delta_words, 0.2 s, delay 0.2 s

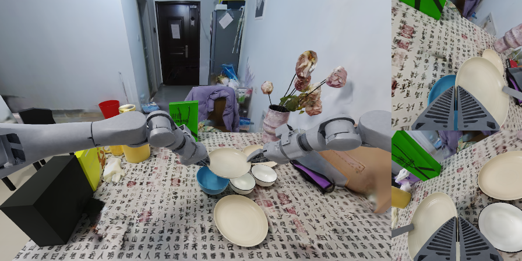R 241 466 536, -45 74 50, 86 50 3, 3. L 49 474 524, 44 78 45, 87 -50 2, 3. Base. Camera 604, 0 51 86, 100 0 0

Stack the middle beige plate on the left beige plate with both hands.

R right 4 up 2 near 39 tipaway 0 close 3 L right 5 down 6 near 42 tipnear 1 close 3 B500500500
